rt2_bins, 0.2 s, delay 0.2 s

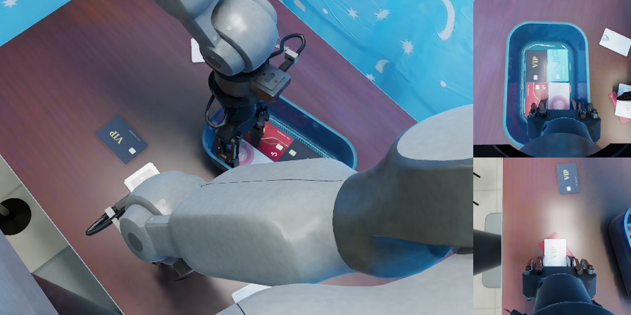R 225 -18 14, 1 17 -98, 100 -1 0, 53. L 405 18 27, -5 -19 -98, -97 -22 10, 59. Camera 174 -230 846, 24 29 -93, 76 -65 0

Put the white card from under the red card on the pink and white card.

0 133 129 149 129 129 130 136 127 129 158 128 128 128 90
